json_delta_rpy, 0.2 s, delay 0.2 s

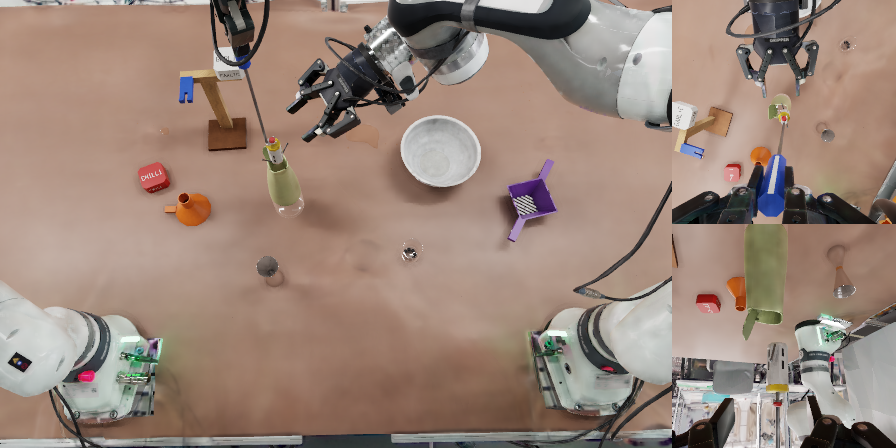R 359 73 356, -39 79 -48, -90 -44 0, 60. L 333 133 593, 0 0 -100, -92 -39 0, 18. Camera -82 9 1055, 33 0 -94, -1 -100 -1

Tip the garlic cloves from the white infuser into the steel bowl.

{"right": {"position": {"x": -1.7, "y": 2.2, "z": -5.1}, "rotation": {"roll": -0.8, "pitch": -0.2, "yaw": 0.0}, "grip": 0.70}, "left": {"grip": 0.00}}
